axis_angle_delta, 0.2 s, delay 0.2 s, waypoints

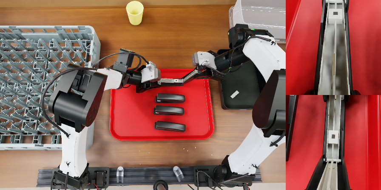R 366 -181 96, -4 63 -78, 100 4 -2, 27. L 366 -39 16, 0 -88 -48, -100 -1 1, 29. Camera 64 30 785, 31 0 -95, -2 -100 0

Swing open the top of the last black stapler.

right position: 0.4 -2.9 -3.5; rotation: -0.99 -0.07 -0.14 3.2; gripper: 2.5
left position: -0.1 0.3 -0.1; rotation: 0.15 -0.38 0.91 0.6; gripper: 0.0
